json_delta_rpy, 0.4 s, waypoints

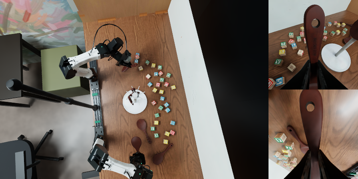R 288 -381 126, 14 29 -95, -99 2 -14, 14. L 323 239 258, 67 -56 -49, -59 -80 10, 14. Camera 299 -120 1261, 3 18 -98, 99 -15 0

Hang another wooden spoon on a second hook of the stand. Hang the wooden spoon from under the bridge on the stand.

{"right": {"position": {"x": 36.0, "y": 62.6, "z": 47.5}, "rotation": {"roll": -2.8, "pitch": -22.4, "yaw": 36.9}, "grip": 0.00}, "left": {"position": {"x": -24.4, "y": -101.7, "z": 94.4}, "rotation": {"roll": -8.2, "pitch": -21.9, "yaw": -25.6}, "grip": 0.00}}
